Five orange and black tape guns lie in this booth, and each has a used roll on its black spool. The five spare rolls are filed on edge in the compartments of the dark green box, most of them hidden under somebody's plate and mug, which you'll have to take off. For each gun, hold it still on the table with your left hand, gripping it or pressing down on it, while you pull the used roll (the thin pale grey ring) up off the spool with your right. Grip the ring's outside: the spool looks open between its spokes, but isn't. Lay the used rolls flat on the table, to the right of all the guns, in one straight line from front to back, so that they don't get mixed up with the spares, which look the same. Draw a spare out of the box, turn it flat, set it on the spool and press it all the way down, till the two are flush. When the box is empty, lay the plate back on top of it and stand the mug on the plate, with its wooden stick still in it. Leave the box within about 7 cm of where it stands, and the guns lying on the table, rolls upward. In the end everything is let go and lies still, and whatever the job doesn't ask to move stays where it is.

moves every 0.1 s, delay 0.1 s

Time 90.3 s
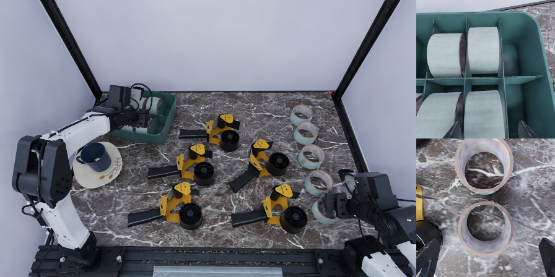C555 R599691321498585552600500504094 L434688406513577563598500480055

L497518503500496500500
L497511506501496500500
L498507508503496500500
L498507508503497500500
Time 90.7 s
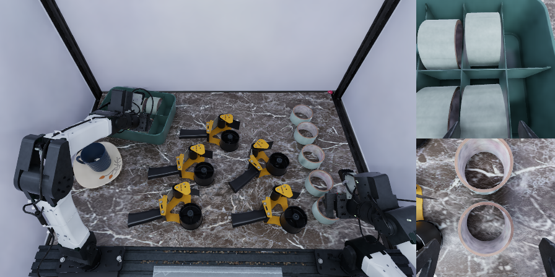C555 R599691321498585552600500504094 L433693405513578561598500480055

L498509507503497500500
L498511507502497500500
L498511506502497500500
L497511504501497500500
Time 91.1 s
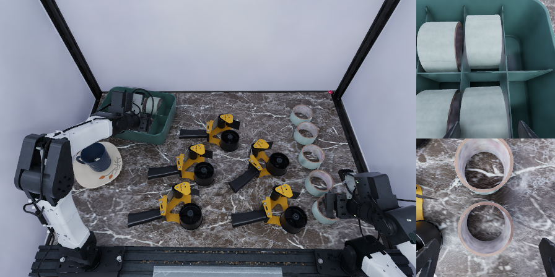C555 R599691321498585552600500504094 L434694406513577563598500480055

L497511502500497500500
L497511501499497500500
L497511500498497501500
L497511500498497501500
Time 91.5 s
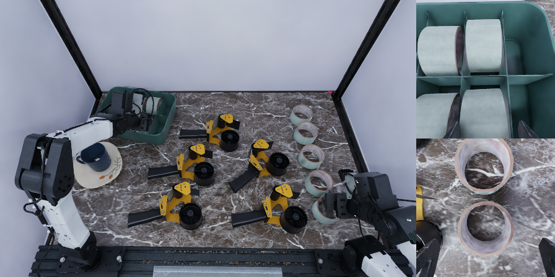C555 R599691321498585552600500504094 L434694407513575565598500480055

L497511500498497501500
L497511499497497500476
L497510498497497500476
L498510496496498500484
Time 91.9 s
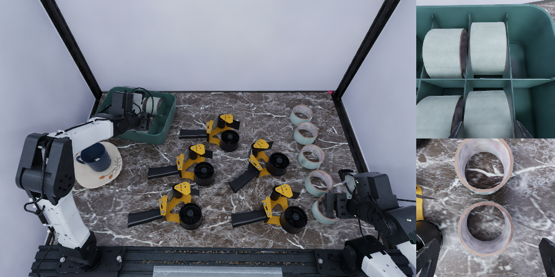C555 R599691321498585552600500504094 L433694408512574566598500482040

L498511495496499501500
L497511494495499501500
L497510494495499501500
L497510494496500501500
L497510494495500501500
L497510494495500501500
L498510494496500501500
L499510494495500501500
L499510494495500501500
L499510494495500501500
L498510494496500501500
L498510494496500501523
